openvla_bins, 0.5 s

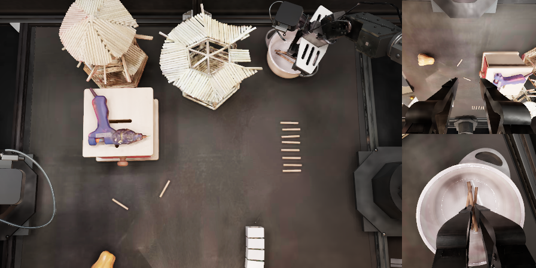R 217 -201 877, -32 1 95, 39 -91 14, 1. L -325 89 615, 25 14 96, -3 -99 15, 32. Camera 871, 1 -16 -99

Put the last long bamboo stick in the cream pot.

128 128 128 128 129 128 0 128 128 128 128 128 128 140
